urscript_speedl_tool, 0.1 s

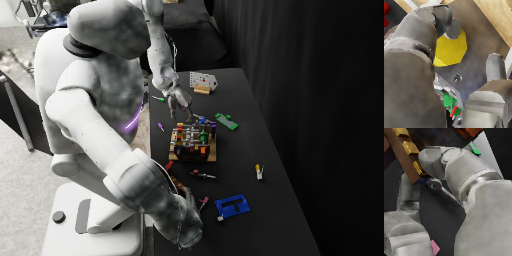R -21 963 578, -25 0 97, -1 -100 0, 10, tips -41 -86 193, -40 -102 193, -24 -78 97, -5 -82 91, 16 -87 80. L -50 976 975, -9 91 -40, 100 9 -2, 47, tips -50 67 199, -48 123 199, -25 77 99, -5 79 94, 14 83 85. Camera 1058, 0 73 69, 100 0 0

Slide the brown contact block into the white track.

speedl(in_tool([-0.004, 0.016, 0.004, -0.01, -0.01, -0.03]), a=5) # right
rq_move(255) # right
set_thumb([0.000, 0.000, 0.000]) # right
set_index([0.000, 0.000, 0.000]) # right
set_middle([0.000, 0.000, 0.000]) # right
set_ring([0.000, 0.000, 0.000]) # right
set_little([0.000, 0.000, 0.000]) # right
speedl(in_tool([0.000, 0.000, 0.000, 0.00, 0.00, 0.00]), a=5) # left
rq_move(121) # left
set_thumb([0.000, 0.000, 0.000]) # left
set_index([0.000, 0.000, 0.000]) # left
set_middle([0.000, 0.000, 0.000]) # left
set_ring([0.000, 0.000, 0.000]) # left
set_little([0.000, 0.000, 0.000]) # left
